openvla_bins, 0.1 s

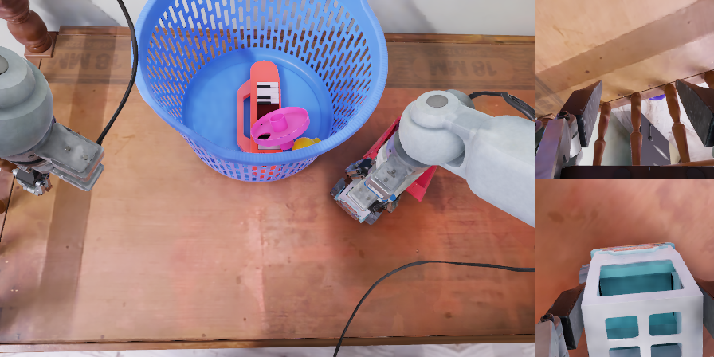R 193 39 821, -14 36 92, -71 -68 16, 72. L -336 -15 637, -29 18 94, -40 87 -29, 59. Camera 865, 5 -35 -93

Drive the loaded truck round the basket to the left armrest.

120 133 126 128 130 136 75 128 128 128 128 128 128 152
